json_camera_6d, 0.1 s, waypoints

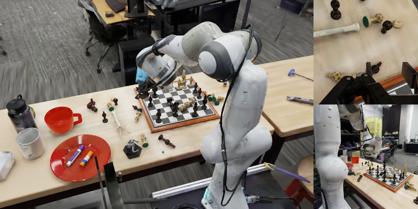R -98 -55 1383, -59 48 65, 5 -78 62, 51. Camera 965, 0 -77 -64
{"arm": {"position": [-0.098, -0.055, 1.383], "rotation": [-0.809, -0.394, -0.437, 0.048, -0.785, 0.618], "gripper": 0.051}}

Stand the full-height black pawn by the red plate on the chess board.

{"arm": {"position": [-0.135, -0.047, 1.362], "rotation": [-0.895, -0.320, -0.311, 0.038, -0.749, 0.661], "gripper": 0.051}}
